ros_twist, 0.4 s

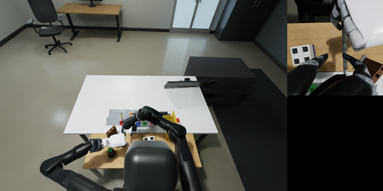R 375 136 239, -35 -2 -94, -3 100 -1, 30, tips 5 97 177, 6 145 193, -8 97 125, -27 96 127, -46 98 126. L 311 152 212, -1 -39 -92, 11 -91 39, 10, tips 36 103 155, 39 140 164, 39 104 106, 57 107 99, 74 111 95. Camera -47 37 1144, 66 0 -75, 3 -100 3

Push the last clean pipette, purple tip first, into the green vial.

right_twist: {linear: {x: 0.000, y: 0.000, z: 0.000}, angular: {x: 0.00, y: 0.00, z: 0.00}}
right_gripper: {position: 0.035}
right_thumb: {thumb_x: 0.000, thumb_y: 0.000, thumb_z: 0.000}
right_index: {index_x: 0.000, index_y: 0.000, index_z: 0.000}
right_middle: {middle_x: 0.000, middle_y: 0.000, middle_z: 0.000}
right_ring: {ring_x: 0.000, ring_y: 0.000, ring_z: 0.000}
right_little: {little_x: 0.000, little_y: 0.000, little_z: 0.000}
left_twist: {linear: {x: 0.000, y: -0.029, z: -0.013}, angular: {x: 0.10, y: -0.10, z: -0.13}}
left_gripper: {position: 0.001}
left_thumb: {thumb_x: 0.000, thumb_y: 0.000, thumb_z: 0.000}
left_index: {index_x: 0.000, index_y: 0.000, index_z: 0.000}
left_middle: {middle_x: 0.000, middle_y: 0.000, middle_z: 0.000}
left_ring: {ring_x: 0.000, ring_y: 0.000, ring_z: 0.000}
left_little: {little_x: 0.000, little_y: 0.000, little_z: 0.000}
